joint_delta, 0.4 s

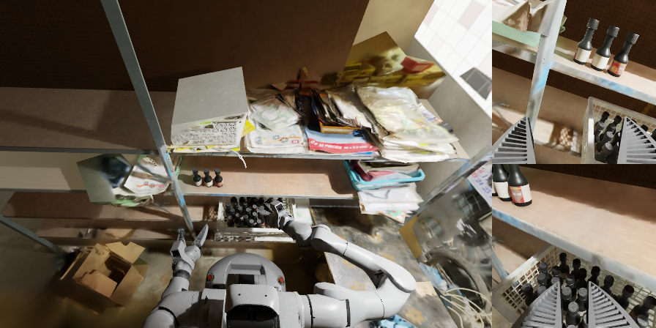R joints -47 -76 -40 -145 88 -33 -34, 499 -69 -18, 67 44 -60, 56 -83 2, 34. L joints 141 -17 -10 -167 -17 31 -11, 356 261 5, 93 0 -37, 12 -95 30, 118. Camera -80 31 1075, 62 -1 -79, 2 -100 3

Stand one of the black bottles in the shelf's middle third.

R392612449522395551346501 L500500500500500500500501
